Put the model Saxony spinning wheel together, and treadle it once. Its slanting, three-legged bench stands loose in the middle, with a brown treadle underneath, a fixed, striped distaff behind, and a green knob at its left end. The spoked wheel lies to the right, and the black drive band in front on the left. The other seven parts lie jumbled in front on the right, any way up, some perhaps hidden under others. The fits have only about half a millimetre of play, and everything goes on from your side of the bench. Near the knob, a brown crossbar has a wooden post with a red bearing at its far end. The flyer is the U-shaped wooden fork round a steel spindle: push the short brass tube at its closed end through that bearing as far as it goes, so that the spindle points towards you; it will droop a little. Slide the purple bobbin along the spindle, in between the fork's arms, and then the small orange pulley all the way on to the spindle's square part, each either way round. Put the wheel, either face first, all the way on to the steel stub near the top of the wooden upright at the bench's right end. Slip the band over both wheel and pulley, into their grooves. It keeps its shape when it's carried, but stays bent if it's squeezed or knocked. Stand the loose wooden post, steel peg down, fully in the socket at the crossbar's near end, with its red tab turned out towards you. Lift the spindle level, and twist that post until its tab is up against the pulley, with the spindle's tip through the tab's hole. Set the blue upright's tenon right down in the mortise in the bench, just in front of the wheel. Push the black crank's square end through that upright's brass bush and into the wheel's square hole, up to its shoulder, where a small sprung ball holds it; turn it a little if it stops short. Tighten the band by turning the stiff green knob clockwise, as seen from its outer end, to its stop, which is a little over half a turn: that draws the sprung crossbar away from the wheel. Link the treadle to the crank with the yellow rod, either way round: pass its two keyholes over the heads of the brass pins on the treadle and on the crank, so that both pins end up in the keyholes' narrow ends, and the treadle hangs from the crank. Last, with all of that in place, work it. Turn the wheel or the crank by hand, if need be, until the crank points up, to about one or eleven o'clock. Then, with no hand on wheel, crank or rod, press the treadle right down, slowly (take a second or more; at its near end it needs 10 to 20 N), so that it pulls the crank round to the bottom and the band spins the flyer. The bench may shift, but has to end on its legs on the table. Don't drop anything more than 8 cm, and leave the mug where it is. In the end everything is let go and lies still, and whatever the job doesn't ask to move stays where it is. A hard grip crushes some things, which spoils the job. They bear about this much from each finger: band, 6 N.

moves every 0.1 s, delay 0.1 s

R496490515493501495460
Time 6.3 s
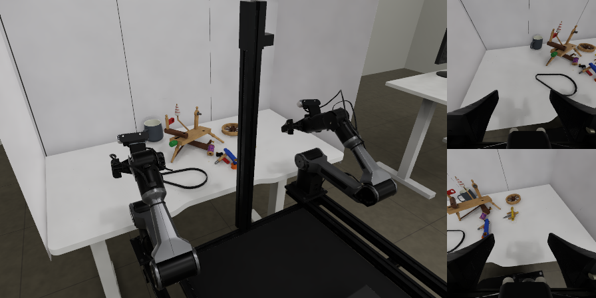C530 R571626515462554575592511538100 L436626447467554577593504537100

R492481530485501489460
R483477545482502485460
R478477555484502483470
R470487560486501482483
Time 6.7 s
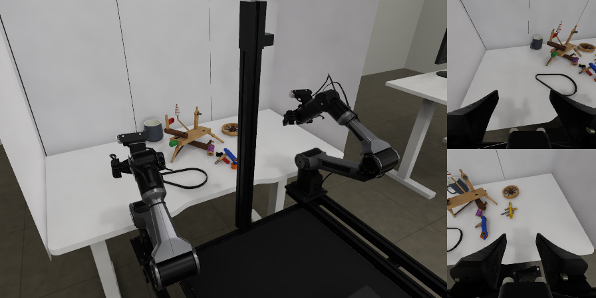C530 R567622523470571564593507536048 L436626447467554577593504537100

R464495561487501482494
R460506560490501482500
R457514558491500482500
R455523553493499483500
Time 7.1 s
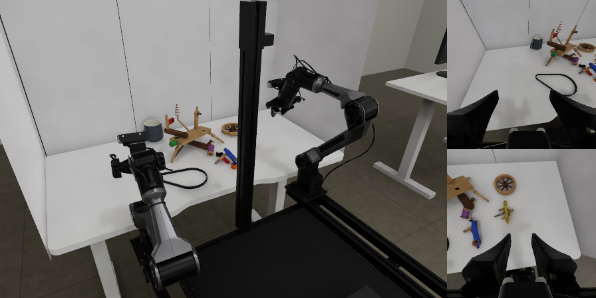C530 R556623541487586550593493536037 L436626447467554577593504537100

R454528550494498483500
R454535545495498484500
R454539541496497485500
R456545536497497485500
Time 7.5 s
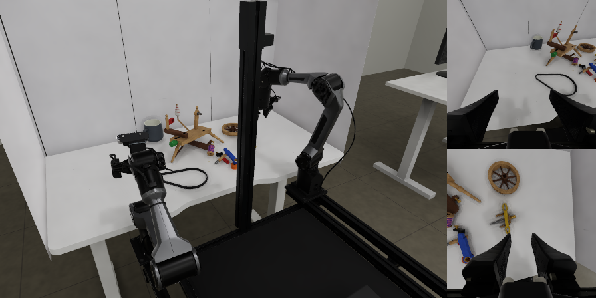C530 R541635556505592540589478539037 L436626447467554577593504537100

R457549532498496485500
R460553527498496486500
R461556524499496486500
R474537516500497491500
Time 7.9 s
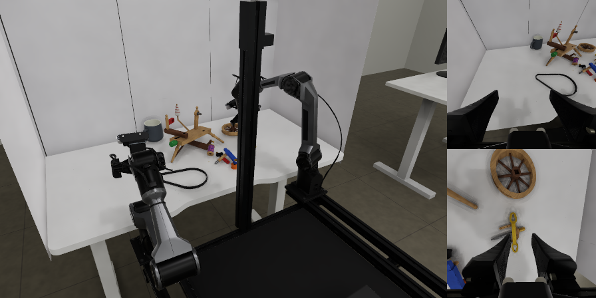C530 R528653565520592535583466545037 L436626447467554577593504537100

R486517510502498496500
R495501506
R496496506
R497496505
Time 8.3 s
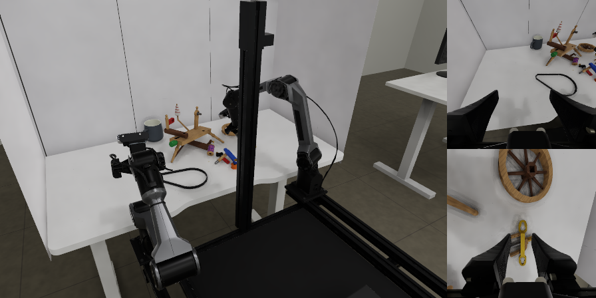C530 R524661567525591534579461547037 L436626447467554577593504537100

R497496505
R497497504
R498498502
hold
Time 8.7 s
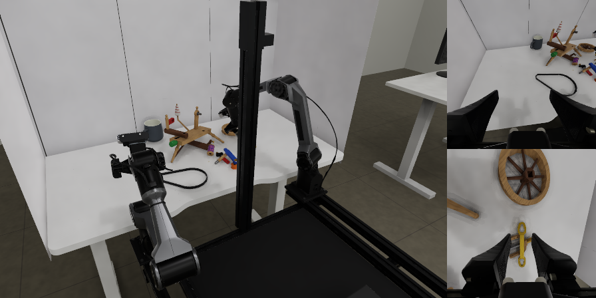C530 R524660568524590536579461546037 L436626447467554577593504537100

hold
hold
R502506503
R504511505501501499500
R506514506
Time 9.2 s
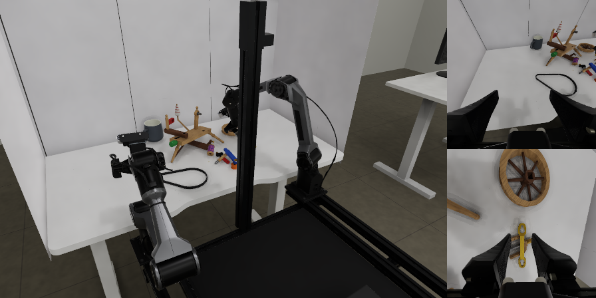C530 R523660568523590537579461546037 L436626447467554577593504537100

R507514505
R509513503
R509513502
R509513502
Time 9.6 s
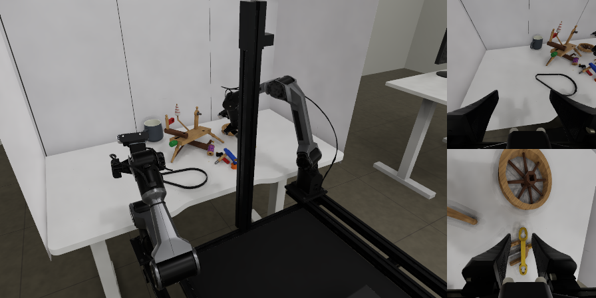C530 R523663570523590538580460546037 L436626447467554577593504537100

R509513502
R509513502
R509511501
R508509500
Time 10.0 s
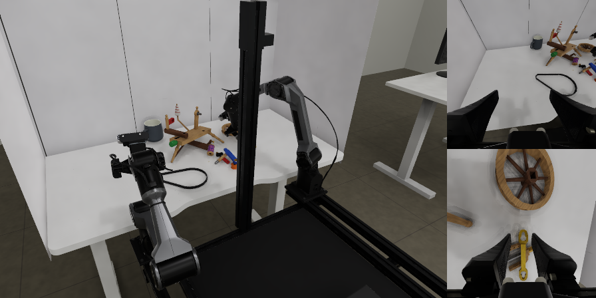C530 R524666571523590538580460546037 L436626447467554577593504537100

R507506499
R507505499
R507505499
R507505499
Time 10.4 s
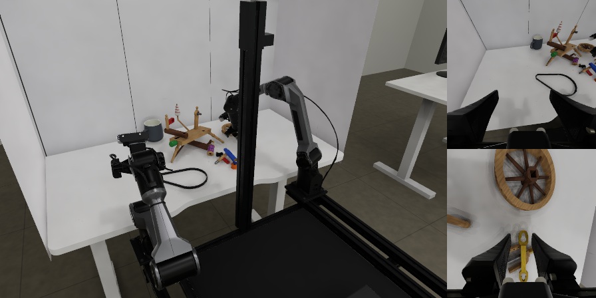C530 R524666571523590538580460546037 L436626447467554577593504537100

R506504499
R504503499
R502501500
hold
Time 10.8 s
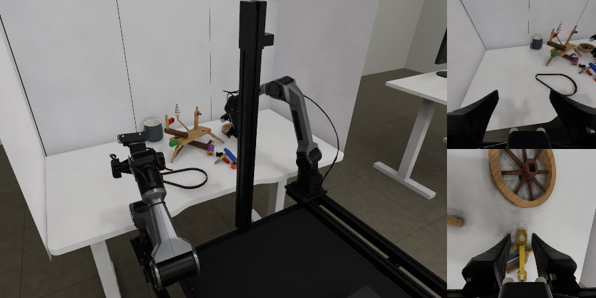C530 R526668571525590537579460545037 L436626447467554577593504537100

hold
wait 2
R499500500501500500472
R500500500501500500472
R499500500501500500484
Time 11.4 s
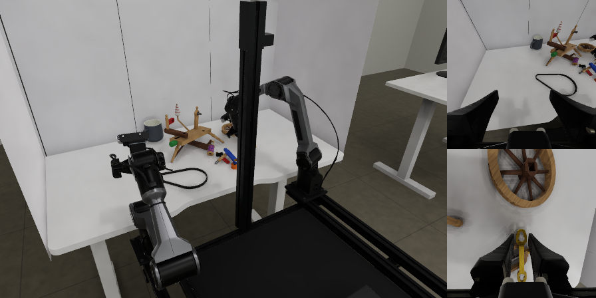C530 R526668571525589537579459545022 L436626447467554577593504537100

R499500499500500500490
R499500499500500500490
R499500499500500500490
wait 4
R497492497
R494484494
R492482493499505504490
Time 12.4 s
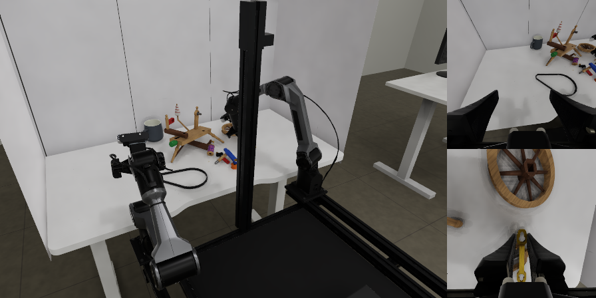C530 R526667571525589538579459545019 L436626447467554577593504537100

R491480494499510508490
R490482495498518513490
R489486496498523517490
R487491498497529520490
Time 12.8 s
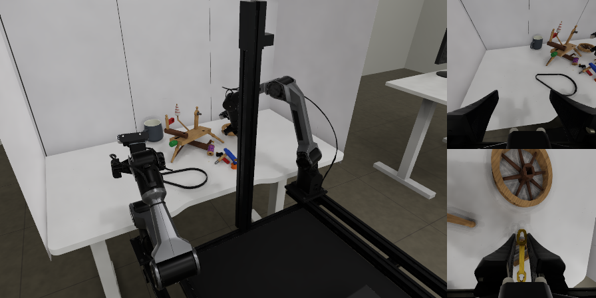C530 R523664569523591534586465536019 L436626447467554577593504537100

R488495502496533523490
R488498504496533522490
R488503505496531521490
R488508506497525517490
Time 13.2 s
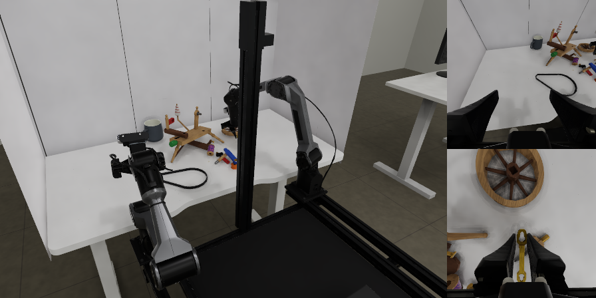C530 R520664569513596524599485505019 L436626447467554577593504537100

R488511507497521514490
R491514507498513510490
R493516506499507506490
R495511505500503504490
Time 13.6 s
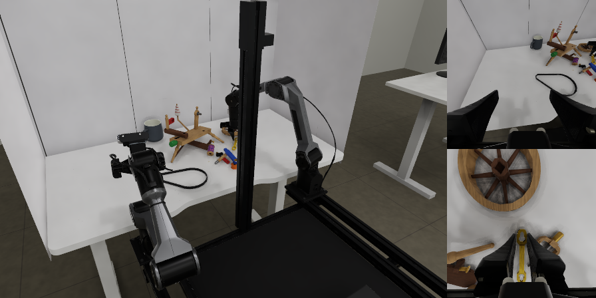C530 R518669570507598519599497484019 L436626447467554577593504537100

R498506502500502502490
R499502501
hold
hold
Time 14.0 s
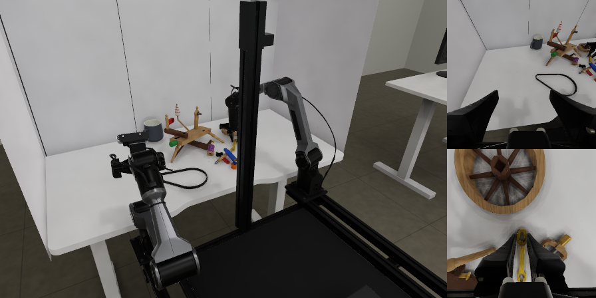C530 R517671571505598520598498483019 L436626447467554577593504537100

R500500501500501502515
R500500501500501501515
R500500501500501501511
hold
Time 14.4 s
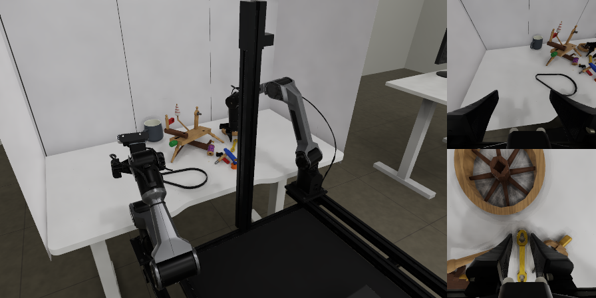C530 R517671571505598520598499482032 L436626447467554577593504537100

hold
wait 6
R500492498
R499483497
R503479494498504501500
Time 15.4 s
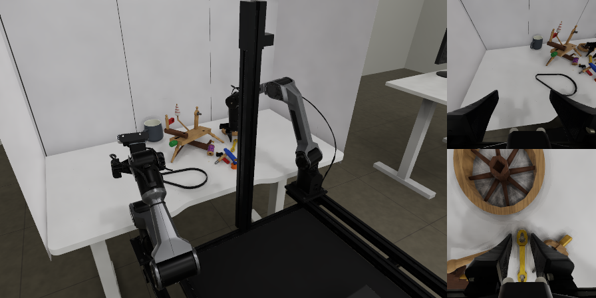C530 R517671571505598519598499482033 L436626447467554577593504537100

R507475492498509502500
R511478489497516503538
R515481487496522504538
R520488483493529505524
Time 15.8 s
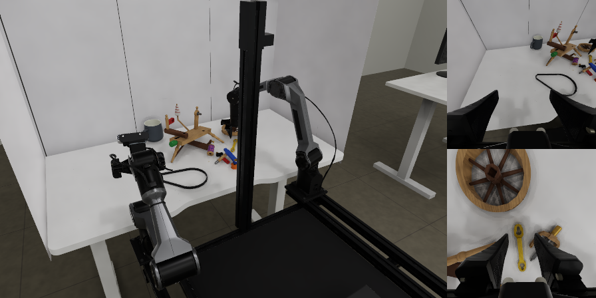C530 R519665569504598517596501471056 L436626447467554577593504537100

R524494479492533505505
R526498475491536504500
R525499474491537504500
R517498481493525502500
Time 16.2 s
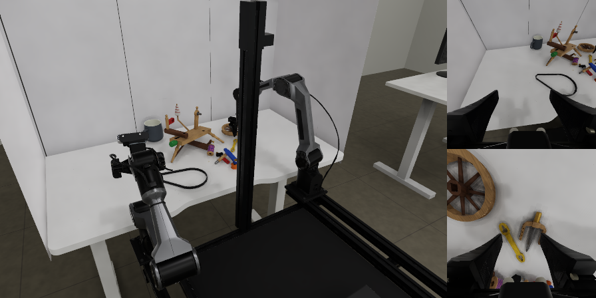C530 R526664563504600508579502438070 L436626447467554577593504537100

R509498489496513501500
R504497495498504500500
R503497496
R503497497
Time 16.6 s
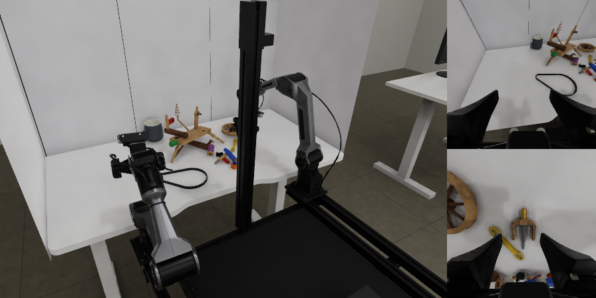C530 R528664560503600503567500426070 L436626447467554577593504537100

R503497497
R502498497
R501499498
hold
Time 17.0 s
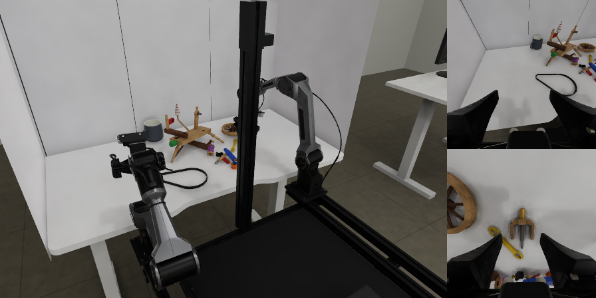C530 R529663559503600503567500426070 L436626447467554577593504537100

hold
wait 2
R500506500
R500512501501501500500
R499515502
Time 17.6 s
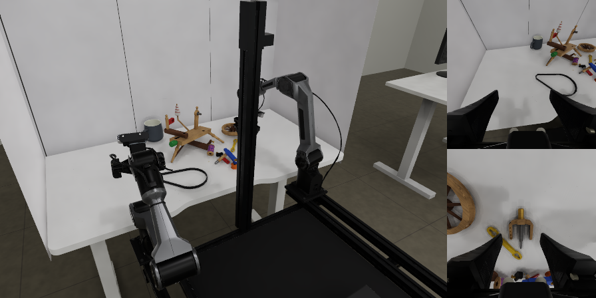C530 R530663559504600502567499425070 L436626447467554577593504537100

R498513504
R498513505502501501500
R498514504
R499515503
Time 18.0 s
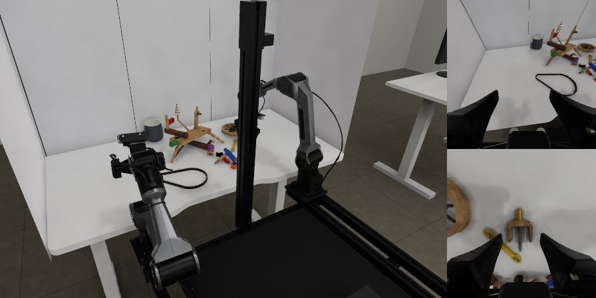C530 R530666558503600503565500424070 L436626447467554577593504537100

R499515504
R499514504
R499512504
R500509504
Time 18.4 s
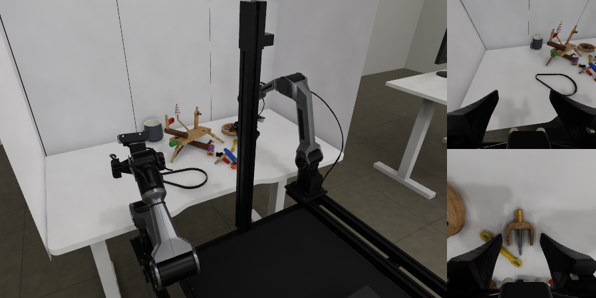C530 R530669558503600503565500424070 L436626447467554577593504537100

R500507503
R500506503
R500506503
R500506504
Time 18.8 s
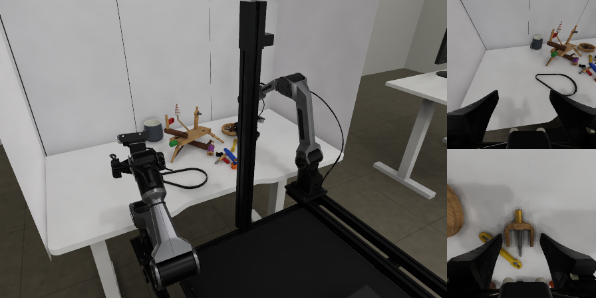C530 R530670558503600503565500424070 L436626447467554577593504537100

R500505503
R500503502
hold
hold
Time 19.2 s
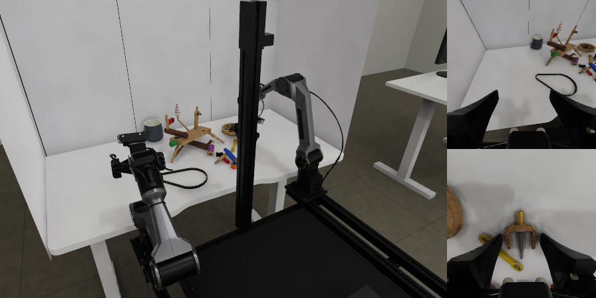C530 R529671559503600503565500424070 L436626447467554577593504537100

hold
hold
R500500500500500500471
R500500500500500500471
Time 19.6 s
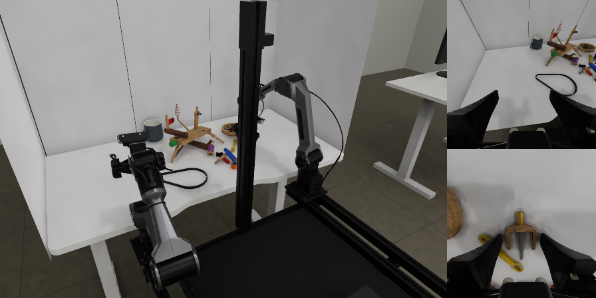C530 R530671559503600503565500424064 L436626447467554577593504537100

R500500500500500500484
R500500500500500500489
R500500500500500500489
R500500500500500500489
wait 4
R500491499
R499482498500499500490
R500477499500492500490
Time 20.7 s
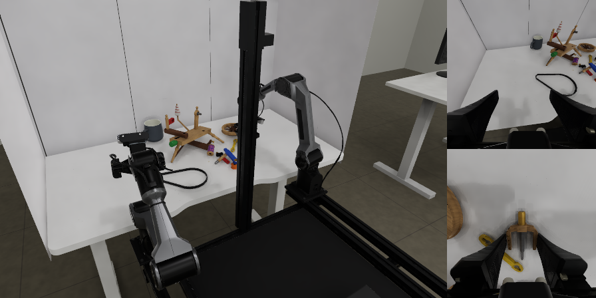C530 R530671559504600503565500424053 L436626447467554577593504537100

R500473500500485500490
R499475501501475500490
R499479500501469501490
R499485501501463501490
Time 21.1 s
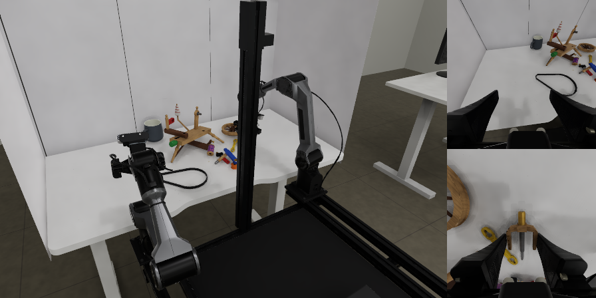C530 R530666559504600503577499436053 L436626447467554577593504537100

R498489501501458501490
R499492500500456501490
R499493500500455501490
R499494499500455501490
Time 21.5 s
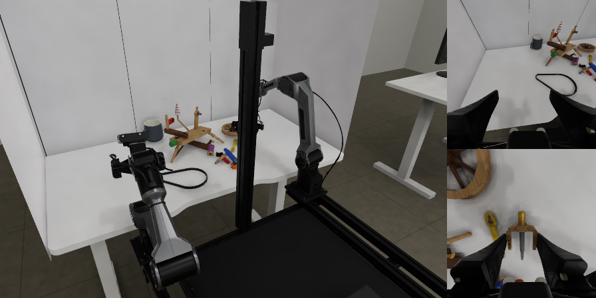C530 R530665559503600503597498476053 L436626447467554577593504537100

R499495499501454501490
R498497499501457501490
R497499500501460502490
R497503500501467502490
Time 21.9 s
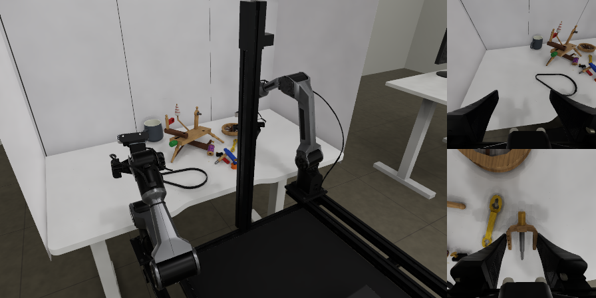C530 R531666559502600502597497525053 L436626447467554577593504537100

R497507501502473503490
R497512501501483503490
R496517501501490503490
R496512501501496502490
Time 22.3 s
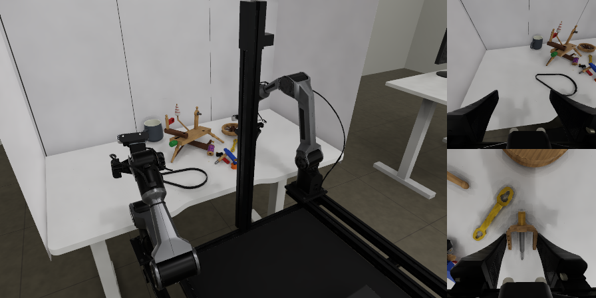C530 R532668559500600503587498550053 L436626447467554577593504537100

R496506500
R496501501
R496501500
R496501500
R496501500
R496501500
R497501500
R497501500500499502515
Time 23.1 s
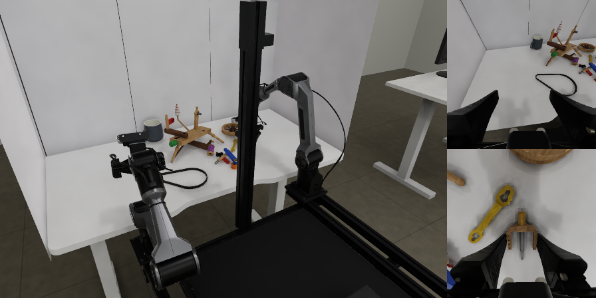C530 R532671559500600503585499552053 L436626447467554577593504537100

R497501500500499502515
R497501500500500501511
hold
hold
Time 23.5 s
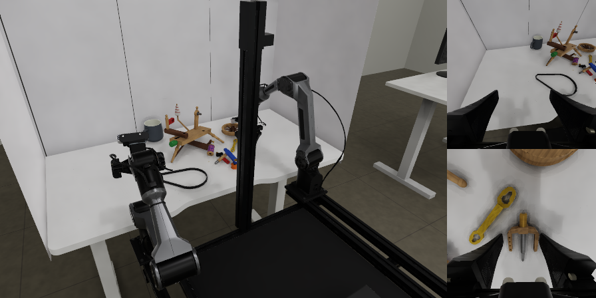C530 R531672559498600503585500553067 L436626447467554577593504537100

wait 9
R500489500501500501500
R500479500501499502500
R498476499506499507500
R496476500512498512500
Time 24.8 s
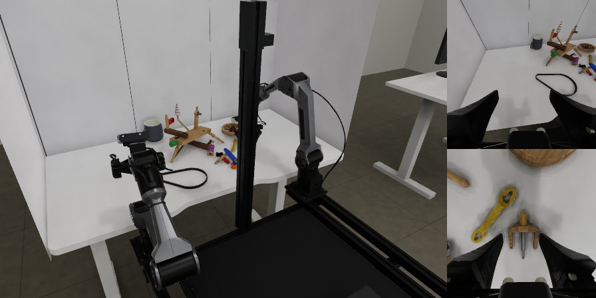C530 R531669558498600503585500552067 L436626447467554577593504537100

R496483499519498518500
R497490500524498521500
R498494500528499523500
R499494501531500523500
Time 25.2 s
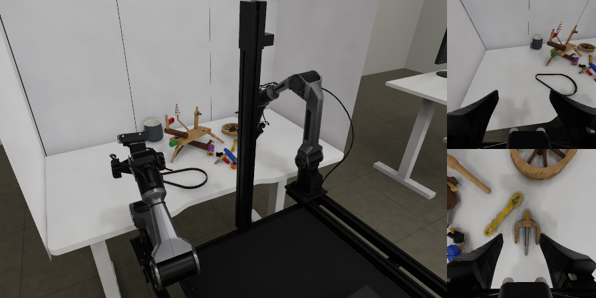C530 R530665557480596521584506554067 L436626447467554577593504537100

R503492501532501520500
R506490502532502516500
R508488501530502512500
R509487499529502509500
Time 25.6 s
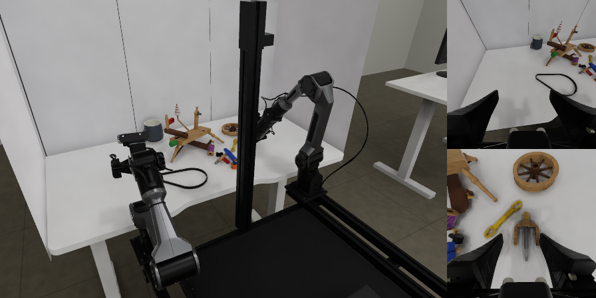C530 R531665556462579548584507554067 L436626447467554577593504537100

R507488500520501506500
R504490502513500503500
R501492502507499501500
R501494501505499500500
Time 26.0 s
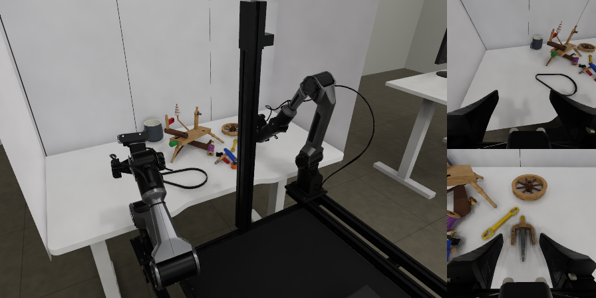C530 R533663556459566563585503553067 L436626447467554577593504537100

R501495499503499500500
R501496499503499500500
R501497499
R500498500
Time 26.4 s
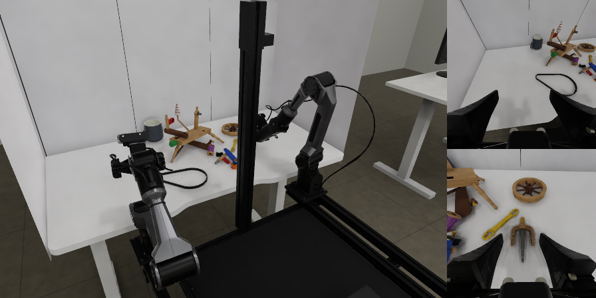C530 R533662556458565564584501554067 L436626447467554577593504537100

hold
hold
hold
hold
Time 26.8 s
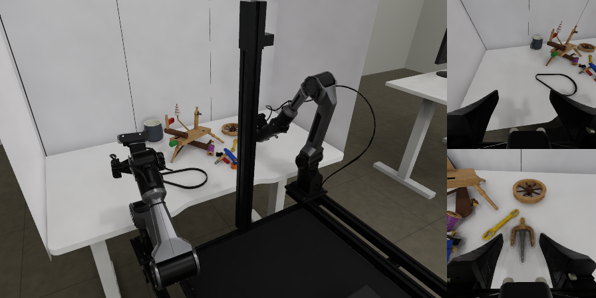C530 R533662556458564564584501554067 L436626447467554577593504537100

R500506503
R500511505500501500500
R499514506500502501500
R500514505
R500513504
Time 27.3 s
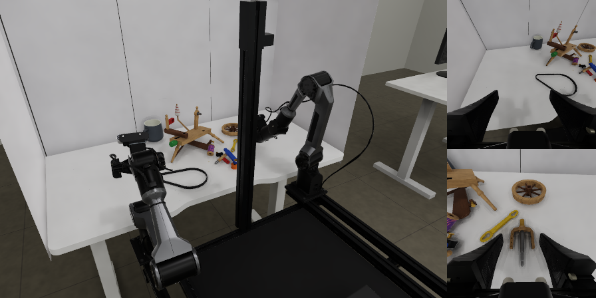C530 R532664557458563566585501553067 L436626447467554577593504537100

R500513503
R500514503
R500514503
R500513503
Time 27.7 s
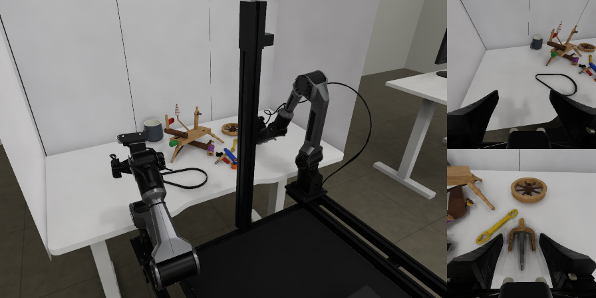C530 R532666558458562566585501553067 L436626447467554577593504537100

R500511503
R500508502
R501506502
R501505501
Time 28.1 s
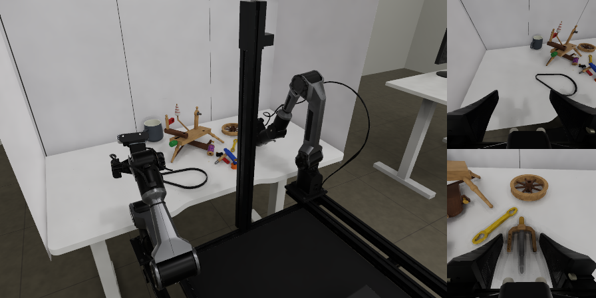C530 R532668559458562566585501553067 L436626447467554577593504537100

R501505501
R500505501
R501505501
R500503501
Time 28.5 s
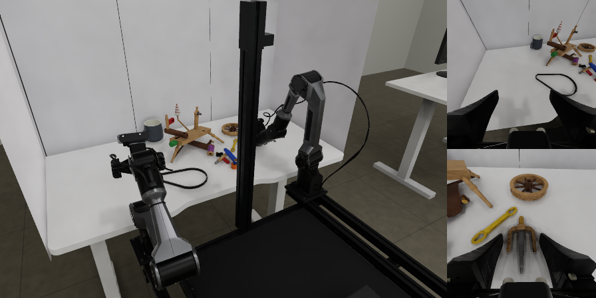C530 R532669559458563566585501553067 L436626447467554577593504537100

hold
hold
hold
hold
R499499501500501500474
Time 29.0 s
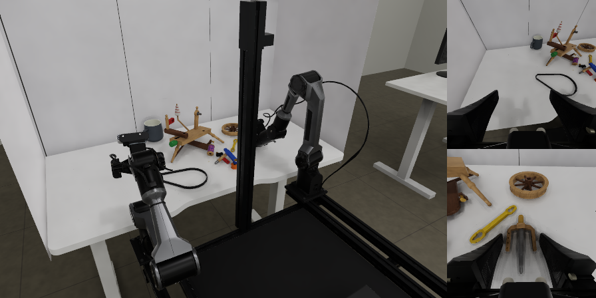C530 R532670559459563565585501553067 L436626447467554577593504537100

R500500501500501500474
R500500500500500500486
R500500499500500500489
R500501499500500500489
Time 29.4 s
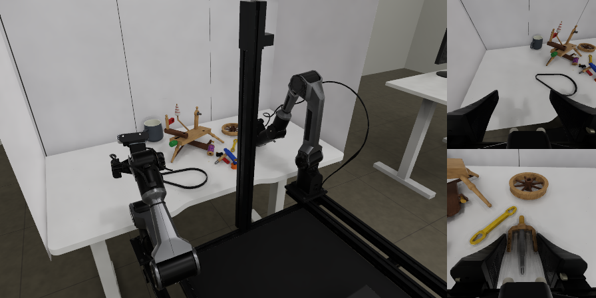C530 R532669559459563566585501553053 L436626447467554577593504537100

R500500500500500500489
R500500500
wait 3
R501492496
R501483493
R491476494498498501490
R479472497497496502490
R461469500496492503490
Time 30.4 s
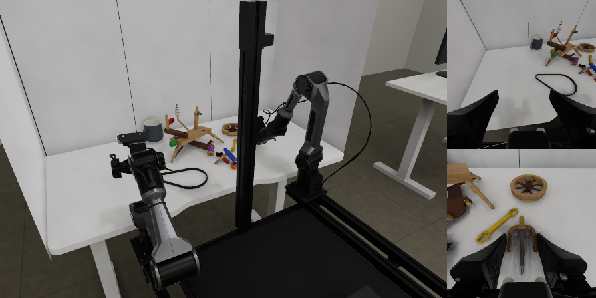C530 R532667558459564565585502552053 L436626447467554577593504537100

R449467501496490504490
R438467498495488505490
R432467496494487506490
R431469490493486505490 L482490509502494503500
